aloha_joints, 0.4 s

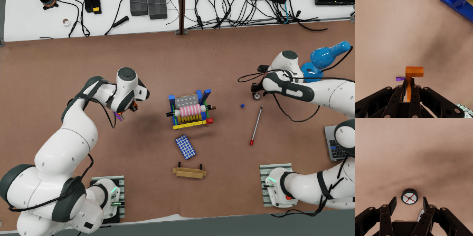R joints -13 30 21 -116 -7 129 22, 518 -456 32, -27 4 -96, -18 -98 1, 65. L joints -31 13 6 -120 8 119 25, 471 327 154, -14 21 -97, -84 -55 0, 14. Camera 237 72 1203, 14 -1 -99, -7 -100 0
[-0.539, 0.223, 0.104, -2.098, 0.145, 2.070, 0.439, 0.16, -0.235, 0.529, 0.362, -2.024, -0.130, 2.253, 0.382, 0.73]

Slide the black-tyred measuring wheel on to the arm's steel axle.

[-0.539, 0.225, 0.104, -2.098, 0.145, 2.072, 0.439, 0.00, -0.227, 0.545, 0.351, -2.056, -0.137, 2.319, 0.391, 0.73]
